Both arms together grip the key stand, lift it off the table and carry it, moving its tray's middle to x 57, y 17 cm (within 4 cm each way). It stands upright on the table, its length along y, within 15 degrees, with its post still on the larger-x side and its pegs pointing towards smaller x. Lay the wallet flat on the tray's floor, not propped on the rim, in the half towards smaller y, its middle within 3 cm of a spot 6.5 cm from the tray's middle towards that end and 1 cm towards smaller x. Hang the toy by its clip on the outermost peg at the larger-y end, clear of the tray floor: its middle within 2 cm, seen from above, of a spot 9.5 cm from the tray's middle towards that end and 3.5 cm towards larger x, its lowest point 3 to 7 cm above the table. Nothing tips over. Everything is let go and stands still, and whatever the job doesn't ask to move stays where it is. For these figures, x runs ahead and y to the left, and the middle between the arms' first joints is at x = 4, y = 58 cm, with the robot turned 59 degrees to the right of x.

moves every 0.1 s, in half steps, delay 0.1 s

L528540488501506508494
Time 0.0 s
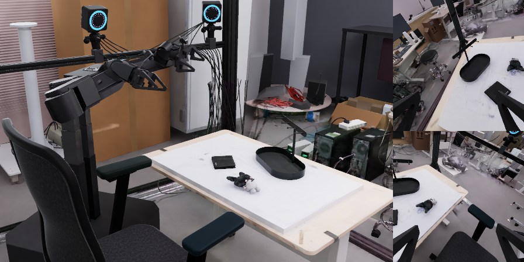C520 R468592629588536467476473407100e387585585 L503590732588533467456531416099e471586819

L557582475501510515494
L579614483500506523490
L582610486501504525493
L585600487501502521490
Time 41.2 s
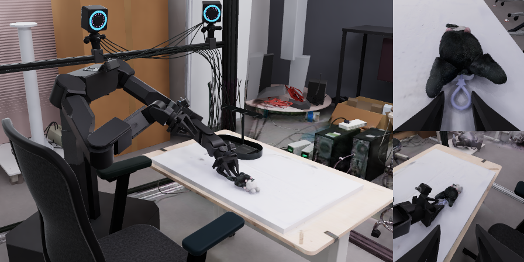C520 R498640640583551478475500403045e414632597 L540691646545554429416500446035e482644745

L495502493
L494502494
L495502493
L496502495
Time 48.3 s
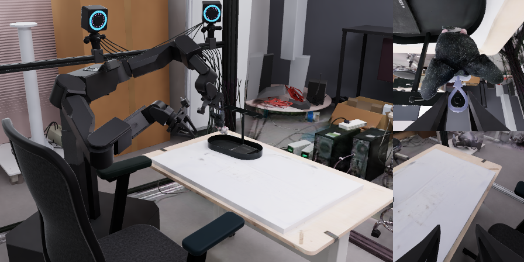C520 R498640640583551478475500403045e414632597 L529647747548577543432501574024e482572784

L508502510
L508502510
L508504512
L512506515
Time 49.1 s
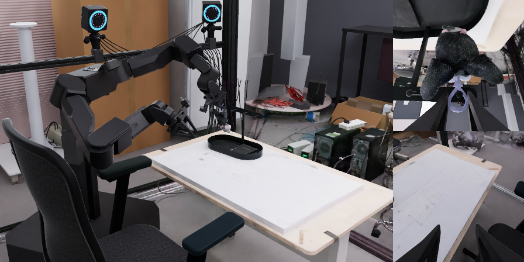C520 R498640640583551478475500403045e414632597 L533645749549576542433502574024e482572785

L506514511
L506518511
L501520508
L498518507
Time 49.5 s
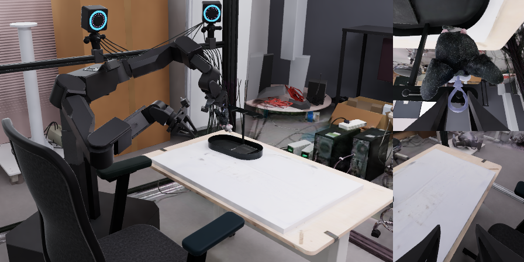C520 R498640640583551478475500403045e414632597 L534646750550576542433502574024e482573786

L496518506
L496518506
L496516506
L496516506
L498512505
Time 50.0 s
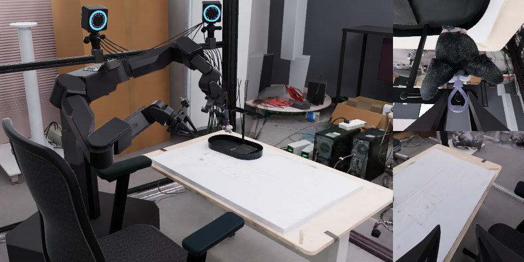C520 R498640640583551478475500403045e414632597 L534647751549576542433502574024e483574786

L499506503
hold
hold
L500502500501500502514
L500502500501500502513
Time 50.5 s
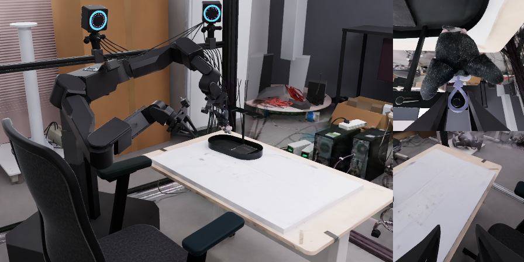C520 R498640640583551478475500403045e414632597 L534648751548577542433502574024e483575787

L499500498500500500511
hold
hold
hold
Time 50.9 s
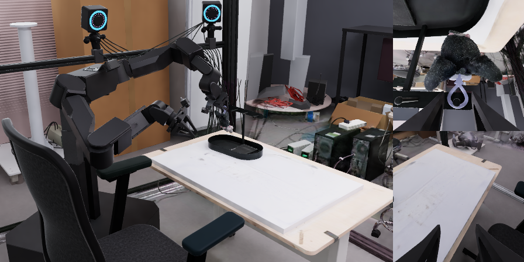C520 R498640640583551478475500403045e414632597 L534648751548577542432502574035e483575787

hold
hold
hold
L496494495
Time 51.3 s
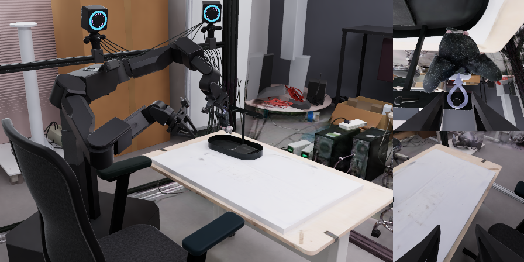C520 R498640640583551478475500403045e414632597 L534648751548577542432502574035e483575787

L494488494
L488474489
L481466483
L475444471502506495500
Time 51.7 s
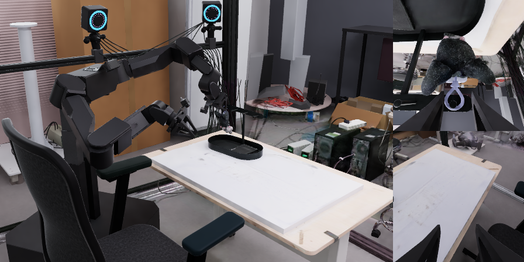C520 R498640640583551478475500403045e414632597 L532648751545578543431501572035e482573786

L468432465501504496500
L461422461503504497500
L457416458502504495500
L475442473502506495500
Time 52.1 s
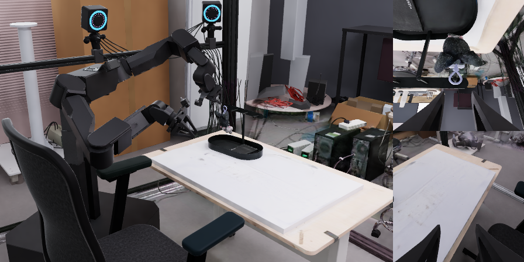C520 R498640640583551478475500403045e414632597 L525636744545579542431501572035e479564782

L494476494503506497500e484470485
L500496506e493486492
L499496509
L497488499
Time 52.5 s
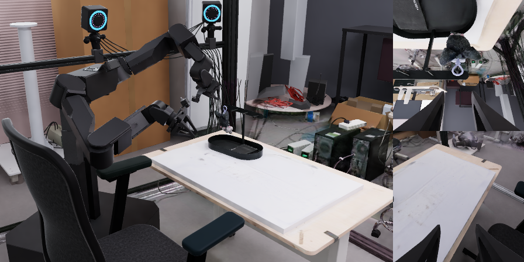C520 R498640640583551478475500403045e414632597 L523632741546578542432501573035e476558779

L497488499
L497492499
hold
hold
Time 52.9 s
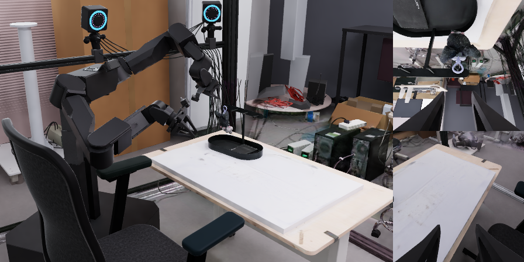C520 R498640640583551478475500403045e414632597 L523631741547578541433502574035e475557779

hold
hold
hold
hold
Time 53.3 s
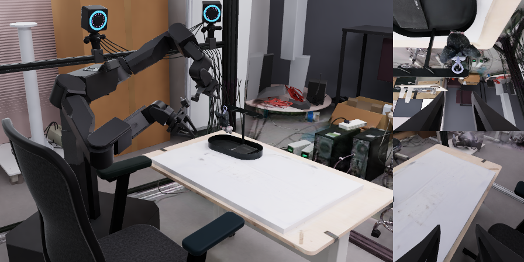C520 R498640640583551478475500403045e414632597 L523631741548577542433502574035e475557779

hold
hold
hold
hold
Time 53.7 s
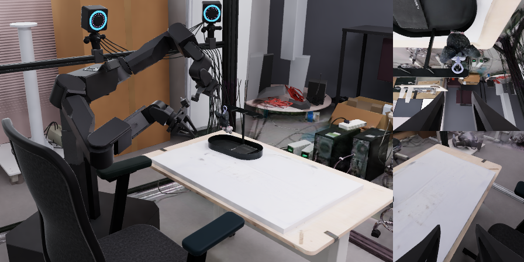C520 R498640640583551478475500403045e414632597 L523631741548577542433501574035e475557779

hold
hold
hold
hold
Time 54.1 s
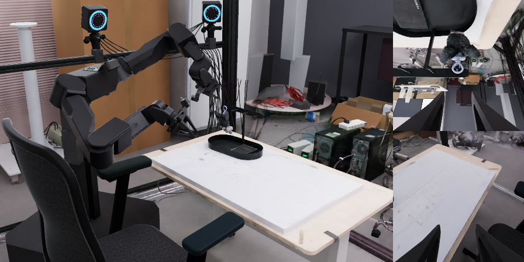C520 R498640640583551478475500403045e414632597 L523631741548577542433501574035e475557779

done
